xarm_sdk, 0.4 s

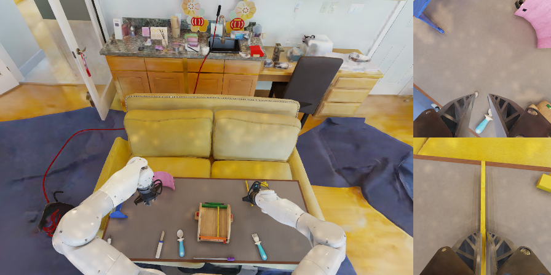R 564 -225 231, 49 9 -87, 17 -99 0, 5. L 417 325 409, -1 0 -100, 73 -68 -1, 17. Camera -59 54 1451, 67 1 -74, 5 -100 3
right.set_servo_cartesian([563.7, -224.5, 231.3, -179.9, -29.9, 9.6])
right.set_gripper_position(58)
left.set_servo_cartesian([416.7, 325.3, 409.0, -179.7, 0.2, 46.8])
left.set_gripper_position(179)

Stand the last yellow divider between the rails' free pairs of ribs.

right.set_servo_cartesian([567.0, -225.5, 278.4, -179.9, -30.3, 9.3])
right.set_gripper_position(0)
left.set_servo_cartesian([416.9, 325.2, 409.1, -179.6, 0.3, 46.8])
left.set_gripper_position(169)
